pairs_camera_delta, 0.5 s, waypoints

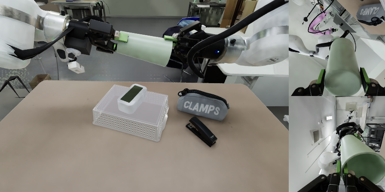R 71 -172 458, -99 -11 -11, -16 78 61, 4. L -55 -161 465, 97 18 14, -16 10 98, 68. Camera 484, 2 -78 -62

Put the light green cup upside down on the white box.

R: position x=+13 y=+2 z=+2 rotation rx=+1.4 ry=+2.5 rz=-2.1 grip=+50 | L: position x=+2 y=+0 z=-1 rotation rx=-0.2 ry=-0.7 rz=-0.5 grip=-41
